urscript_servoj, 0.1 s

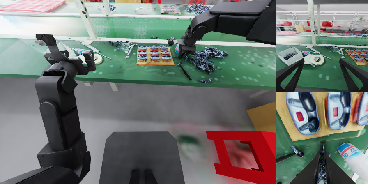R joints -88 33 105 -61 -66 49 57, 672 -235 17, 13 0 -99, 98 -13 13, 12. L joints 3 -11 9 130 14 0 -48, 530 264 142, 100 -1 -8, -1 -100 0, 99. Torso joints 160. Base. Camera 217 27 368, 50 0 -87, 0 -100 0
servoj([-1.5337, 0.5762, 1.8257, -1.0633, -1.1509, 0.8584, 0.9886]) # right
rq_move(224) # right
servoj([0.0550, -0.1876, 0.1487, 2.2659, 0.2463, 0.0047, -0.8462]) # left
rq_move(2) # left
set_torso([0.160])
set_base([0.000, 0.000, 0.0000])

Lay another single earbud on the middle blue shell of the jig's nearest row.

servoj([-1.5337, 0.5762, 1.8257, -1.0636, -1.1517, 0.8579, 0.9968]) # right
rq_move(239) # right
rq_move(4) # left
set_base([0.000, 0.000, 0.0007])
